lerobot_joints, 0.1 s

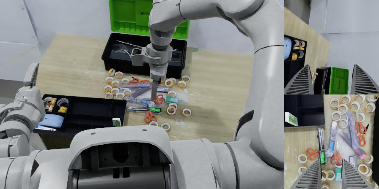R joints 27 -17 -136 -82 75 -46 37, 545 -119 87, 2 3 -100, 97 -23 1, 57. L joints 126 -12 -10 -167 -96 12 56, 440 266 277, 93 3 -36, 36 2 93, 119. Camera -169 -13 903, 65 -5 -76, -8 -100 0
{"right_j1.pos": 27.5, "right_j2.pos": -17.4, "right_j3.pos": -135.6, "right_j4.pos": -81.7, "right_j5.pos": 74.6, "right_j6.pos": -45.8, "right_j7.pos": 37.1, "right_grip.pos": 47, "left_j1.pos": 125.9, "left_j2.pos": -11.7, "left_j3.pos": -9.8, "left_j4.pos": -166.7, "left_j5.pos": -95.9, "left_j6.pos": 11.6, "left_j7.pos": 55.6, "left_grip.pos": 99}

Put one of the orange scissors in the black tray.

{"right_j1.pos": 25.6, "right_j2.pos": -19.0, "right_j3.pos": -137.6, "right_j4.pos": -77.9, "right_j5.pos": 71.3, "right_j6.pos": -42.0, "right_j7.pos": 40.1, "right_grip.pos": 49, "left_j1.pos": 125.9, "left_j2.pos": -11.7, "left_j3.pos": -9.8, "left_j4.pos": -166.7, "left_j5.pos": -95.9, "left_j6.pos": 11.6, "left_j7.pos": 55.6, "left_grip.pos": 99}
